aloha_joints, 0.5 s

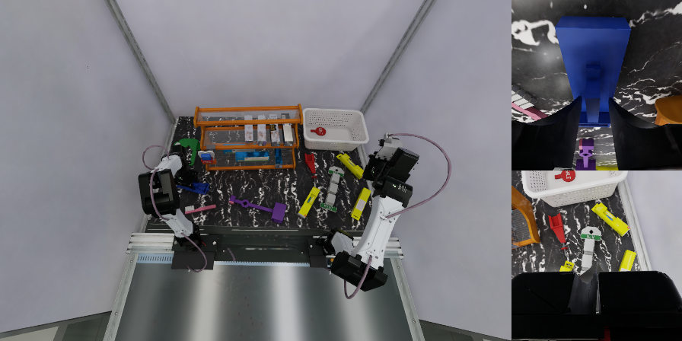R joints -28 55 69 -50 -14 -10, 252 -398 294, 80 -16 -58, -19 -98 -1, 0. L joints 12 100 60 -47 -7 -65, 285 359 32, 4 13 -99, 98 -21 1, 39. Camera -152 17 975, 49 2 -87, 3 -100 -1
[0.216, 1.739, 1.042, -0.815, -0.124, -1.132, 0.46, -0.494, 0.966, 1.212, -0.879, -0.243, -0.167, 0.00]

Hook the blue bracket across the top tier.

[0.214, 1.743, 1.024, -0.817, -0.122, -1.126, 0.41, -0.494, 0.966, 1.212, -0.879, -0.243, -0.167, 0.00]
